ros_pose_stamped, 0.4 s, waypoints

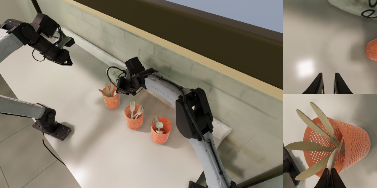R 272 152 133, -3 73 -69, 41 -62 -67, 4. L 239 389 267, 49 -2 -87, -5 -100 0, 15. Camera -171 -170 713, 61 26 -75, 39 -92 0
right_pose: {position: {x: 0.2715, y: 0.1522, z: 0.1335}, orientation: {x: -0.897, y: -0.198, z: -0.068, w: 0.390}}
right_gripper: {position: 0.0040}
left_pose: {position: {x: 0.2395, y: 0.3885, z: 0.2674}, orientation: {x: 0.967, y: -0.026, z: 0.252, w: 0.005}}
left_gripper: {position: 0.0147}

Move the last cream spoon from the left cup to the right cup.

right_pose: {position: {x: 0.2358, y: 0.0821, z: 0.2609}, orientation: {x: -0.912, y: -0.177, z: -0.125, w: 0.348}}
right_gripper: {position: 0.0000}
left_pose: {position: {x: 0.2392, y: 0.3885, z: 0.2674}, orientation: {x: 0.967, y: -0.025, z: 0.252, w: 0.006}}
left_gripper: {position: 0.0155}
